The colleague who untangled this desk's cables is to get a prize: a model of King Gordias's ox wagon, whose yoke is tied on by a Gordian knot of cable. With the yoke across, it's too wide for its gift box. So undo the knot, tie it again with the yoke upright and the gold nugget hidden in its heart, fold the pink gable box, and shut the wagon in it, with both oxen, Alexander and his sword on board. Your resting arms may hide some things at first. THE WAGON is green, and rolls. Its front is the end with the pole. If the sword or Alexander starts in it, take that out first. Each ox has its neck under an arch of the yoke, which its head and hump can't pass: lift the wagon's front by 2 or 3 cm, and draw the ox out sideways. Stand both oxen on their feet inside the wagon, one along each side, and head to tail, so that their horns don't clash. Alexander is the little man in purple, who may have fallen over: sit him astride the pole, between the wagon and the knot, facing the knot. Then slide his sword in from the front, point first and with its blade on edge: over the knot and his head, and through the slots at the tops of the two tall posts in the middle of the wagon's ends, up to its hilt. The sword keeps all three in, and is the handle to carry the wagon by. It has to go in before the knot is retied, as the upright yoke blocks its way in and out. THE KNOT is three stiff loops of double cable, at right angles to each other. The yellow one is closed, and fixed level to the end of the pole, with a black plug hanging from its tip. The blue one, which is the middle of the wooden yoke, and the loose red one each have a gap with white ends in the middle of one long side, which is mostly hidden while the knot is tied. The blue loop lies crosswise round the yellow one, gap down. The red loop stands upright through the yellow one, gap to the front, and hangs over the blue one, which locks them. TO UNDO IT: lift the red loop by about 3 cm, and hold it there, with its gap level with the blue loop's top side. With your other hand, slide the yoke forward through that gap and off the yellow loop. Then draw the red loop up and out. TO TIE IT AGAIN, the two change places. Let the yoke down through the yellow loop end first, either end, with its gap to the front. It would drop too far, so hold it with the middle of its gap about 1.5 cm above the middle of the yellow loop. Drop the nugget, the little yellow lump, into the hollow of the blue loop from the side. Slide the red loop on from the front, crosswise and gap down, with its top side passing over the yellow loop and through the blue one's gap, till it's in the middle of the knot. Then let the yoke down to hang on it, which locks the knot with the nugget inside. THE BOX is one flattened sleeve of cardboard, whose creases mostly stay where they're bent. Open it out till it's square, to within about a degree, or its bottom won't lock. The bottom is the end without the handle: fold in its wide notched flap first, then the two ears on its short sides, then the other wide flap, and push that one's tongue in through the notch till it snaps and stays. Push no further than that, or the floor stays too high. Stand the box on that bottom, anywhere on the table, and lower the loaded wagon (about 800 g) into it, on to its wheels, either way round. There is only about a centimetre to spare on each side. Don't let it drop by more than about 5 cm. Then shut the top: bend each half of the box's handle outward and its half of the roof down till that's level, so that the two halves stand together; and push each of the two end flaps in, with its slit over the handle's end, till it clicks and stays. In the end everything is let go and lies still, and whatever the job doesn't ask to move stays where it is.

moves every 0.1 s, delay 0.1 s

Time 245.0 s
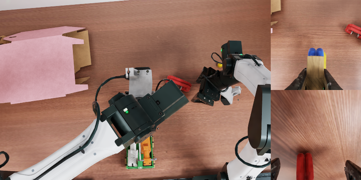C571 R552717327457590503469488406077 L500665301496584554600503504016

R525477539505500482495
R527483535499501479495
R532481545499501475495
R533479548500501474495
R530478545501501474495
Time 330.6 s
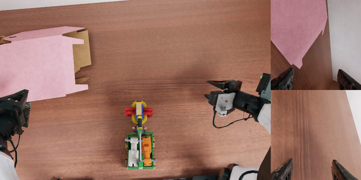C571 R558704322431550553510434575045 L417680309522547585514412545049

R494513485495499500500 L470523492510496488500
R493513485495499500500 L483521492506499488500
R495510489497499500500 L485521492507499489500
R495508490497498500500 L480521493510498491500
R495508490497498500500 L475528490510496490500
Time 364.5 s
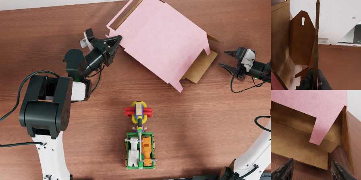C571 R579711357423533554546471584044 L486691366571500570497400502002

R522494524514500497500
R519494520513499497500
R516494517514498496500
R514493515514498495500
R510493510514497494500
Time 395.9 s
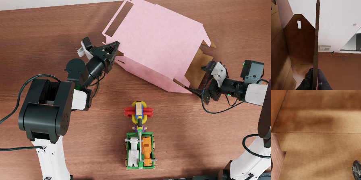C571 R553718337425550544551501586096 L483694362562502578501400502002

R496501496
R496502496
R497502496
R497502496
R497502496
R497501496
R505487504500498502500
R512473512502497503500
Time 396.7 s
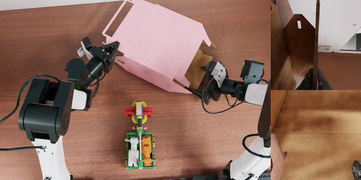C571 R553719336424550543551504586096 L483694362562502578501400502002

R516459522506497502500
R519452527510497500500
R506448524509498499500
R495444523509498498500
R487446522507499498500
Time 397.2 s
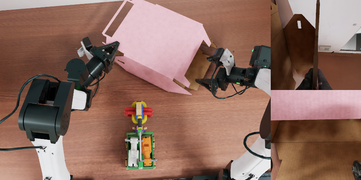C571 R557707343423549540550507587096 L483694362562502578501400502002

R481452521504499499500
R479483514500500500500
R481508508497501500500
R486518503495502500500
R486528498492502501500
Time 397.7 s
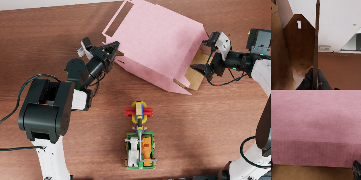C571 R550696350422547542547500588096 L483694362562502578501400502002

R486532498492502501500
R489527497493501500500
R489523497494501500500
R487523498494501500500
R486525498494500500500
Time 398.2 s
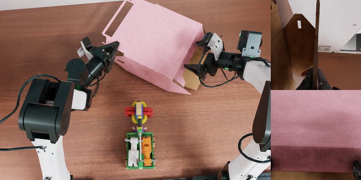C571 R546700352422547542548502588096 L483694362562502578501400502002

R488523496493500499500
R490521494494500498500
R493516494495500498500
R496507497498500499500
R498499501501501499500
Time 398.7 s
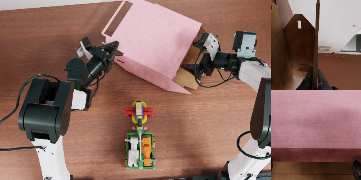C571 R544703353422548541549504587096 L483694362562502579501400502002

R498499500
R498500500
R498500499
R497500499
R497500499
R497500499
R498500499
R497500499
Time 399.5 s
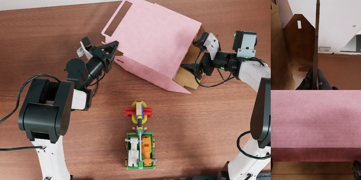C571 R544703354423548542549504587096 L482694362561502579501400502002

R498500498
R497500498
R497500498
R497500498
R497500498
R512503497501499499500
R527505495502498500500
R535505495503498500500
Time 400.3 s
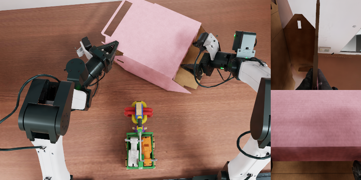C571 R545704353423549541549505587096 L482694362561502579501400502002

R543500509506498501500
R542497521507497501500
R533496522508497501500
R529498527508497501500
R526501532506497502500
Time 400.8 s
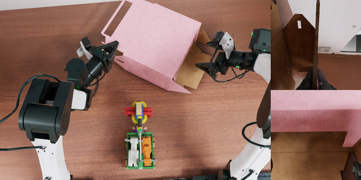C571 R558706356424550541550505587096 L482694362561502579501400502002

R525503532505498502500
R517515527504499501500
R508526522503499501500
R504530518
R495523498
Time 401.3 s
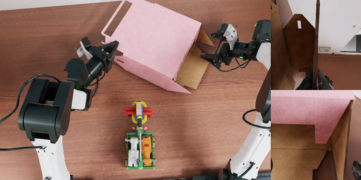C571 R564713367423549542548501588096 L482694362561502579501400502002

R486511482
R477506470
R475497469
R473491479
R470492486
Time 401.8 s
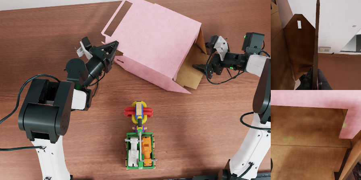C571 R555718359423548542548499588096 L482694362561502579501400502002

R470499494497501502500
R471506497494501503500
R480506497494500503500
R489505495494500503500
R505487481498500503500
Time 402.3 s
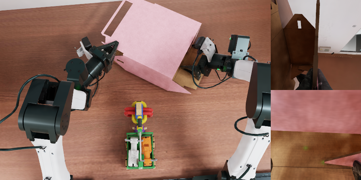C571 R546718359424549542548501587096 L482694362561502579501400502002

R515470467500499503500
R520459459503499503500
R524452463508499502500
R511466461507498501500
R497481459506498500500
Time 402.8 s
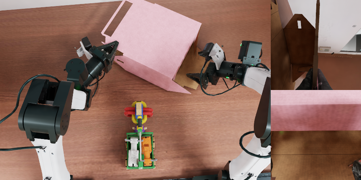C571 R550708346424550541550505587096 L482694362561502579501400502002

R491490466504498500500
R489499468
R487506468
R487510469
R490521481496500502500
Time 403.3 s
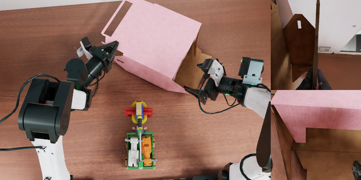C571 R545707330423548542548499588096 L482694362561502579501400502002

R492531493496500502500
R492538496494501502500
R501530506493501502500
R511514520495501502500
R513502525
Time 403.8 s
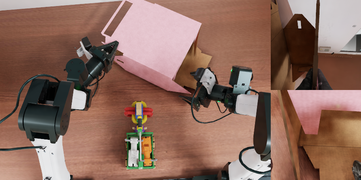C571 R543717331422549540547504588096 L482694362561502579501400502002

R513496532503500501500
R513498532
R504501536
R496500537502501500500
R489500532
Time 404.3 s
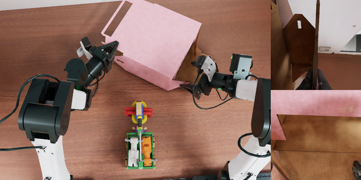C571 R544717343422548541547501588096 L482694362561502579501400502002

R484500528
R490501519
R497502513
R516497507
R531493502
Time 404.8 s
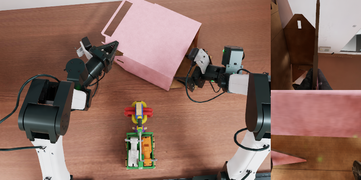C571 R540717348423548541548502588096 L482694362561502579501400502002

R542488499
R534484503506500501500
R533478504510498501500
R534476501509497502500
R539475500510497501500
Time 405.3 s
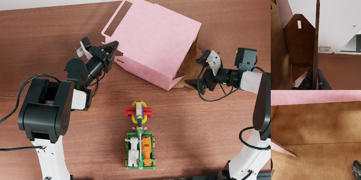C571 R551718344424552539550511586096 L482694362561502579501400502002

R530476505513497500500
R524480504513496500500
R522485501511497501500
R523487500510498501500
R521490500509498501500
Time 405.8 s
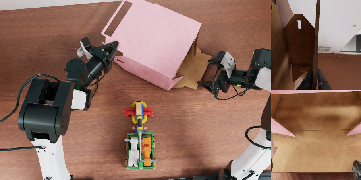C571 R562715342423550540550507587096 L482694362561502579501400502002

R517492501508498501500
R515493503507499501500
R515495502506499502500
R515496501505500502500
R515497501505500502500
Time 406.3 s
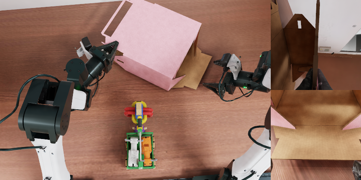C571 R565714340423550540548503588096 L482694362561502579501400502002

R514498500503500503500
R512498502503500503500
R510498504504500503500
R508497504504500503500
R507497504503500503500
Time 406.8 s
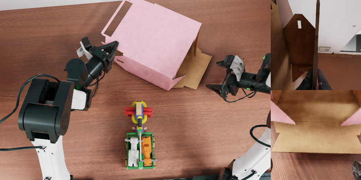C571 R567714339423550540548502588096 L482694362561502579501400502002

R508497504503501503500
R508497504502501503500
R508497503502501503500
R508497504502501503500
R508497504502501503500
R508497504502501503500
R507497504502501503500
R508497504502501503500
R506497502502501503500
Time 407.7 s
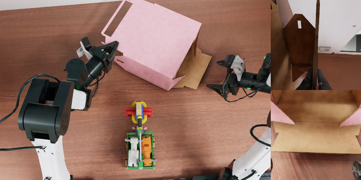C571 R568714340423550541548502588096 L482694362561502579501400502002

R504498502502501503500
R504498502501501503500
R504498501
R504499501
R504499502
R504499502
R504499502
R504499501
R504499501
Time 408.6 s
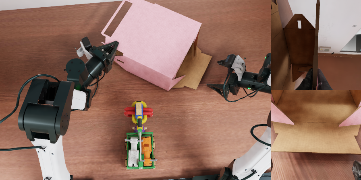C571 R568714340423549541548502588096 L482694362561502579501400502002

R504498502
R503498502
R503498502
R499509501
R496518501500500501500
R492524498498500502500
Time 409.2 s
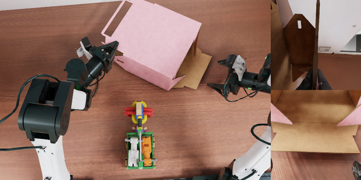C571 R569715342423548543548498588096 L482694362561502579501400502002

R490525494495500503500
R488523493494500503500
R488520493495500503500
R489517493495500503500
R490516492495500503500
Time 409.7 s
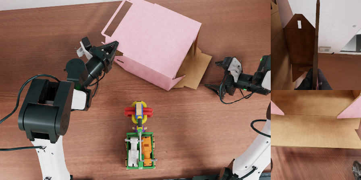C571 R568722342423547543549499587096 L482694362561502579501400502002

R490514493496500502500
R492509495497500502500
R495504496497500502500
R496503496497500502500
R496503496497500502500
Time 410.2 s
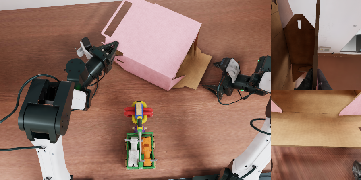C571 R567724343423547544549499587096 L482694362561502579501400502002

R496504496497500502500
R496503496
R496503496
R496503496
R496503496
R496503496
R496503496
R496503496
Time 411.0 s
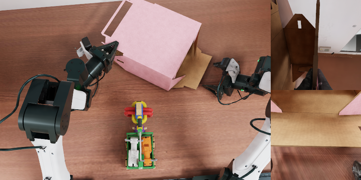C571 R567724343423547543549500587096 L482694362561502579501400502002

R496503496
R497502497
R497502496
R498501497
R498501497
R498501497
R498501498
R498501497
R498501497
R498501497
R498501497
R498501497
R498501498
R498501498
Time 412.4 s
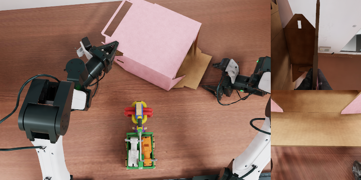C571 R566724342423547543549502587096 L482694362561502579501400502002

hold
hold
hold
R490496505501499499500
R481492511502499498500
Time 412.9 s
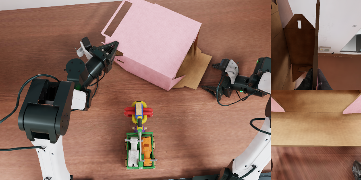C571 R566725342423547542549502587096 L482694362561502579501400502002

R480485511501500498500
R486477508498502499500
R495466514501503498500
R498457521505503497500
R495458523506502497500
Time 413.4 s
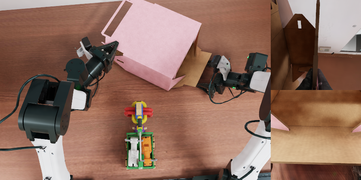C571 R558720344421547540547504588096 L482694362561502579501400502002

R493459525507502497500
R490461525507502497500
R487460526508502499500
R492467521507502499500
R498476515504502499500
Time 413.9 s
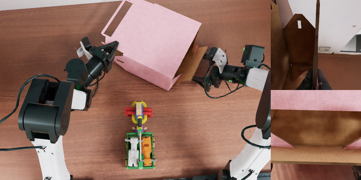C571 R553714347421547540547503588096 L482694362561502579501400502002

R502482511504502499500
R502484510504501499500
R501486508504501500500
R501487508504501499500
R501487508504501499500
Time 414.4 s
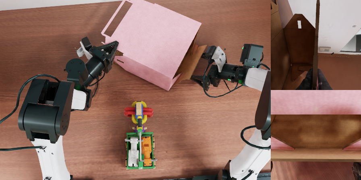C571 R552714347421547541548506587096 L482694362561502579501400502002

R501487508504501499500
R501487508504500499500
R501487508504500499500
R501487508505500499500
R501487508505500499500
R501487508505500499500
R501487508505500499500
R501487508505500499500
R501487508505500499500
R501487508504500499500
R501487508504500499500
R501487508504500499500
R501487508504500499500
R501487508504500499500
R501487508504500499500
R501489506504501499500
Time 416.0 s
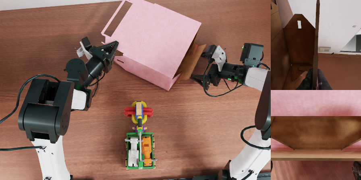C571 R552712348421546541548505587096 L482694362561502579501400502002

R501494503
R501498501
hold
hold
R495496505497499497500
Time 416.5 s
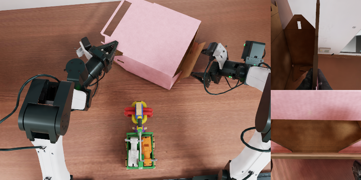C571 R552710349422546543549502587096 L482694362560502580501400502002

R489491510495499495500
R482495516497498495500
R481502519499499496500
R483510517497501497500
R484516517497501498500
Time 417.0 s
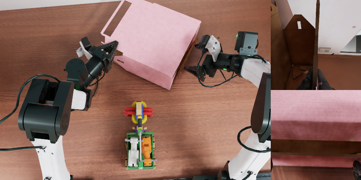C571 R546706354423550539546503589096 L482694362561502579501400502002

R484521515496501499500
R486524512495501499500
R488521509496501499500
R489522508496501498500
R489522508496501498500 L502500499
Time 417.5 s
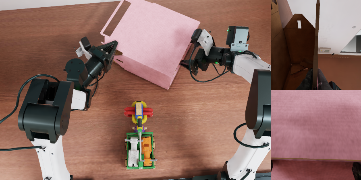C571 R540707360423550540547502588096 L482694362560502580501400502002

R491522508496501498500 L502500499
R491521507496501498500
R494520505496501498500
R496515504497501498500
R496510504499501499500
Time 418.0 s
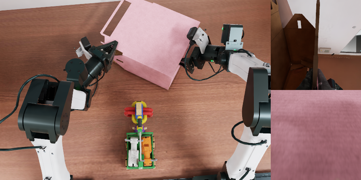C571 R538708361423550539547502588096 L482694362560502580501400502002

R497510504
R497511503
R497512503
R497512503
R497511503
R497512502
R497512503
R497512502
R497512502
R497512502
R497512502
R497512502
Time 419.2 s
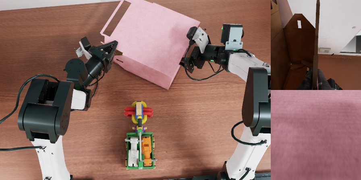C571 R538708362423550540547502588096 L482694362560502580501400502002

R498512501497500499500
R498511501497500499500
R499509500
R500508499
R500507499
